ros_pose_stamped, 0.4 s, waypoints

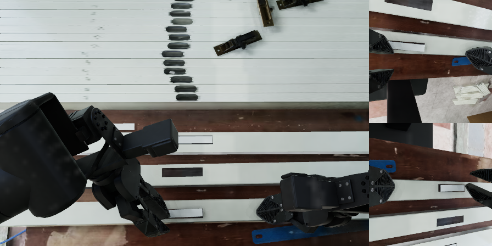R 267 -103 37, 0 52 -85, 100 2 1, 0. L 245 83 51, -41 -47 -78, -88 -1 47, 27. Camera 157 43 781, 35 0 -94, -1 -100 0
right_pose: {position: {x: 0.2674, y: -0.1025, z: 0.0369}, orientation: {x: -0.674, y: -0.687, z: -0.191, w: 0.189}}
right_gripper: {position: 0.0000}
left_pose: {position: {x: 0.2447, y: 0.0830, z: 0.0507}, orientation: {x: 0.710, y: -0.622, z: 0.001, w: 0.329}}
left_gripper: {position: 0.0271}

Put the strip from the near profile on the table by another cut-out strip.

right_pose: {position: {x: 0.2678, y: -0.1091, z: 0.0310}, orientation: {x: -0.681, y: -0.685, z: -0.183, w: 0.185}}
left_pose: {position: {x: 0.2513, y: 0.0539, z: 0.0571}, orientation: {x: 0.705, y: -0.651, z: 0.067, w: 0.272}}
left_gripper: {position: 0.0284}
